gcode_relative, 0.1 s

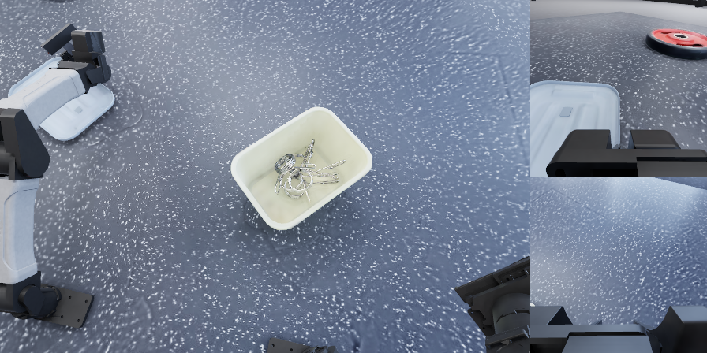R 177 -506 242, 44 -51 -74, -75 -66 1, 46. L 619 480 18, 41 81 -41, 90 -43 3, 1. Camera 129 -183 717, 36 8 -93, 20 -98 -1

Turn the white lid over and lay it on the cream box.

T1 G91 G1 X0.0 Y0.0 Z0.0 A0.0 B0.0 C0.0 S45.4
T2 G91 G1 X-5.9 Y-14.4 Z17.8 A-3.0 B-3.0 C-2.0 S0.0
